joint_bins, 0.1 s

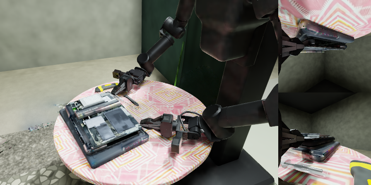R joints 4 -29 21 -72 -104 21 32, 422 -188 65, 81 58 -9, -7 -5 -100, 0. L joints -5 40 -63 -88 124 -17 -33, 369 91 64, 82 -56 -9, 8 -5 100, 0. Camera 618 703 636, -29 -79 -54, -94 35 0

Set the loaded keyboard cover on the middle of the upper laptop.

128 128 128 128 128 128 128 0 128 128 128 128 128 128 128 0
